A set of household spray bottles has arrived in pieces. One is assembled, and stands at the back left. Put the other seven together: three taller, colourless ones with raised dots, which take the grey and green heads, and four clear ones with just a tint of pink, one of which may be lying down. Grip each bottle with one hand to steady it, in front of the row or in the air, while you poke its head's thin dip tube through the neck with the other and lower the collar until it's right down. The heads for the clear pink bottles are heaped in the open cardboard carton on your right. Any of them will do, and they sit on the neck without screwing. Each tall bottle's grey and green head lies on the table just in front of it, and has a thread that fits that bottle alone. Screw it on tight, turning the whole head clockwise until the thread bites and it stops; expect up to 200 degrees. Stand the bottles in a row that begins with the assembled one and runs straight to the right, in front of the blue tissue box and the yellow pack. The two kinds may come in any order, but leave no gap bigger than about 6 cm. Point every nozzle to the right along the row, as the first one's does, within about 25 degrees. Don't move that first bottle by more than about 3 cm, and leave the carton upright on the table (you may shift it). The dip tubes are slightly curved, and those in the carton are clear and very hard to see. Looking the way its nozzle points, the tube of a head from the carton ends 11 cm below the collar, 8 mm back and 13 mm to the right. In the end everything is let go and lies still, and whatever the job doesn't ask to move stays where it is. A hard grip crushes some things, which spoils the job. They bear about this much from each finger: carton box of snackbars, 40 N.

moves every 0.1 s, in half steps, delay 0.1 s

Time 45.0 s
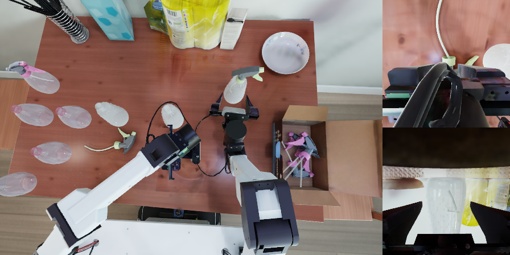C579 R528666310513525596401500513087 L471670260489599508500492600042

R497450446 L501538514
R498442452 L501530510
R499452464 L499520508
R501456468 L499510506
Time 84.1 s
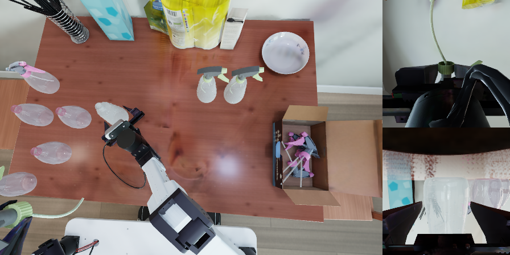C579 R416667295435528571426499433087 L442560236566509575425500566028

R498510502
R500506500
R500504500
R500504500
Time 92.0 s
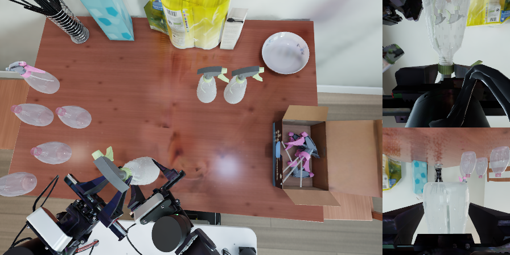C579 R457630246440528575422500437072 L460597246565507575424501565028

R500494502 L502534498496502504490
R502494504 L500536500495502506490
R502494504 L500528498
R502494504 L500528498495500506490
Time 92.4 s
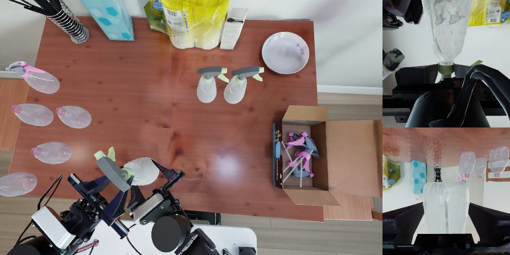C579 R457630246439528574423500437072 L460599246566506575425502566028

R502494502 L500528498495500508490
R502494502 L502526498495502508490
R502496504 L502528498495502508490
R502496504 L500528498495502510490
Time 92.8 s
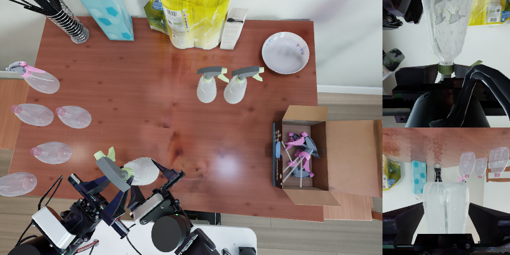C579 R457630246439528574422500437072 L460599246565505575424502565028

R502496502 L500528498495502510490
R502496502 L500524498495502508490
R502494502 L502520498495502506490
R502492502 L502518498495502506490
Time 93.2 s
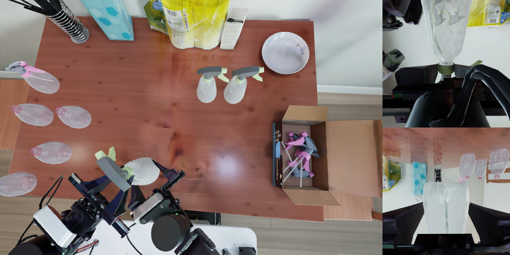C579 R457631246440529574422500437072 L460600246565506576424502565028

R500492502 L502516498497502506490
R500490504 L502514498
R500490504 L502512498
R500490504 L502512498
R500490504 L502510498
R500490502 L500510498
R500490502 L500508498
R500490502 L500510500
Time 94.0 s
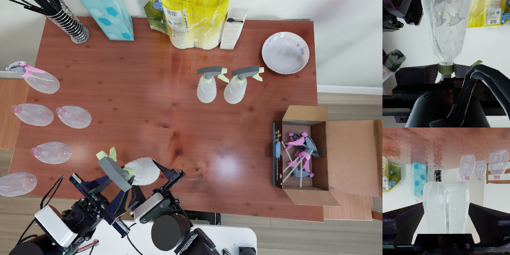C579 R457631246440530574422500437072 L460601245566506575425502566028

R500492502 L500510500
R502494502 L500510500
R502494502 L498510500
R502496502 L498512502
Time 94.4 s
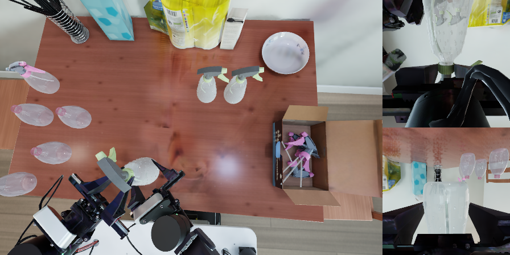C579 R457630246439529574423500437072 L460600245567506574425502567028

L498512502
L498512502
R500498502500486500490 L498512502498514504490
R498498500500468500490 L498514502498530504490
R496500496500454500490 L498516500497542506490
